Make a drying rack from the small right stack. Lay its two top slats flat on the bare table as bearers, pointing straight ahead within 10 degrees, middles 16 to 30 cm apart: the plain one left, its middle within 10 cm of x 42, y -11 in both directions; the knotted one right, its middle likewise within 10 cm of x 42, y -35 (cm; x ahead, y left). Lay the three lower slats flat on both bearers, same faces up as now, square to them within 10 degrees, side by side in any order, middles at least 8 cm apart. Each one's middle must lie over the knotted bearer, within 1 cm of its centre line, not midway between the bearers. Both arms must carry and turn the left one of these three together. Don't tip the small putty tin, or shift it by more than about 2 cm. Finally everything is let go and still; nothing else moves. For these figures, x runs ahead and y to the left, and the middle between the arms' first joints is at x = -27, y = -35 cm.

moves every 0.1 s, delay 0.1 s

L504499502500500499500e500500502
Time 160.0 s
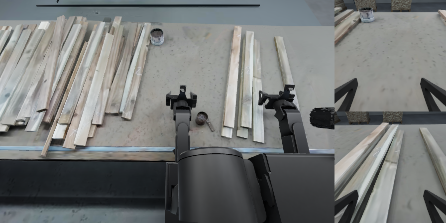C563 R629668365503536593600500497099e637665244 L515669365502537593600500497099e502665245

R501502498 L518498508500503496500e501501510
R501502498 L533494517501506493500e502501521
L551491526502509489500e504502534
L564493530500510487500e505500542
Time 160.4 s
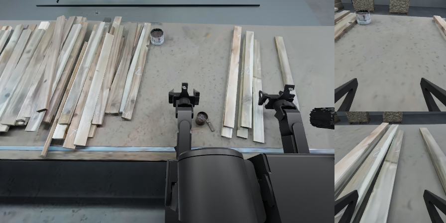C563 R629668365503536593600500497099e637665244 L521666369507534594600493495099e502665250

R501502499 L576493530498512486500e507498550
L589490529497515486500e510495557
L594489526495516488500e511490562
L597491521493517490500e512485566
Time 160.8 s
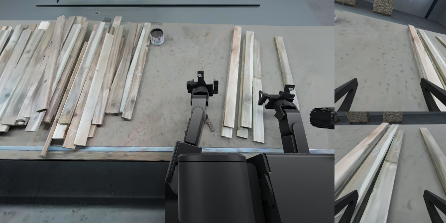C563 R629668365503536593600500497099e637665244 L549660380528532591594471481099e504663269

L597494515492518494500e513479567
L592499509491517498500e515473567
L583506504490516503500e516467566
L572512500489514508500e516461563
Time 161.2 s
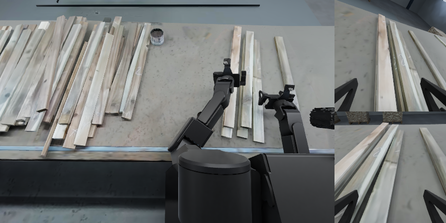C563 R629668365503536593600500497099e637665244 L585656386550538578584457466099e509654295

L557517500489511512500e517456560
L541520501491508516500e517453554
L523523505493505519500e517451548
L508524509494502520500e516451541
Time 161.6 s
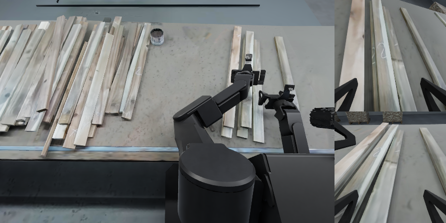C563 R629668365503536593600500497099e637665244 L606661386553556564585463462099e515637318

L493522516496498521500e516452535
L483516520498497521500e515454529
L477510522499495519500e514458523
L474506523500494516500e512463518
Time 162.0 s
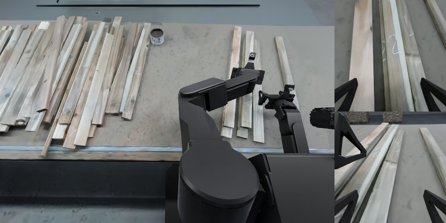C563 R629668365503536593600500497099e637665244 L603667391534572560593483468099e520619331

L477502520501495514500e511470513
L480500517502496511500e509478509
L489500510501498507500e507486505
L495502505500499504500e505494502
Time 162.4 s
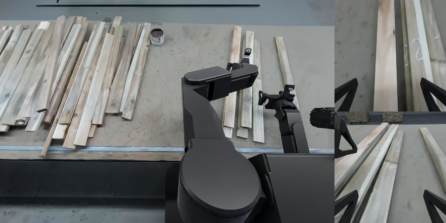C563 R629668365503536593600500497099e637665244 L594667398519576562597497475099e523609336

L500502502
L501502500
hold
L500502501
hold
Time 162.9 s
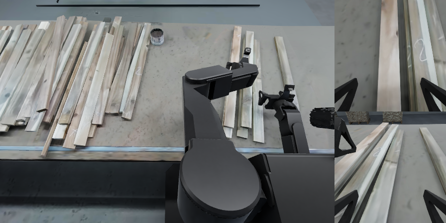C563 R629668365503536593600500497099e637665244 L594668398517576563597499475099e523608337

hold
hold
hold
hold
L501509500500500500486
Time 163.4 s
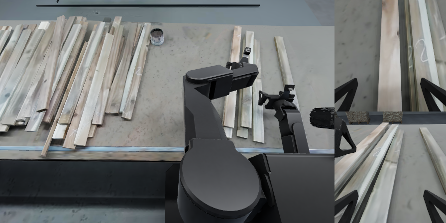C563 R629668365503536593600500497099e637665244 L593668399516576563597500476099e524608337

L501518500500500500486
L499528498500500500484
L498536494498500500492
L496538492497499501500
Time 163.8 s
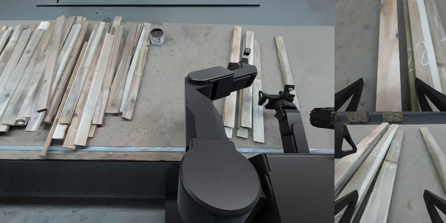C563 R629668365503536593600500497099e637665244 L594672400517575564597500475079e526609336

L497531495
L499519496
L498512495
L499508495
